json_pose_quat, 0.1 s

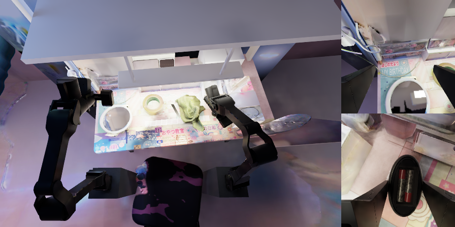R 362 -276 37, 30 -31 -90, -85 -51 -11, 45. L 354 303 270, 76 -2 -65, -4 -100 -1, 86. Camera -12 -2 902, 38 -1 -92, -1 -100 1
{"right": {"position": [0.362, -0.276, 0.037], "rotation": [0.059, 0.842, -0.491, 0.215], "gripper": 0.045}, "left": {"position": [0.354, 0.303, 0.270], "rotation": [0.004, 0.907, -0.019, 0.420], "gripper": 0.086}}

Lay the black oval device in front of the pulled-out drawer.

{"right": {"position": [0.368, -0.275, 0.036], "rotation": [0.069, 0.846, -0.490, 0.200], "gripper": 0.000}, "left": {"rotation": [0.004, 0.907, -0.018, 0.421]}}
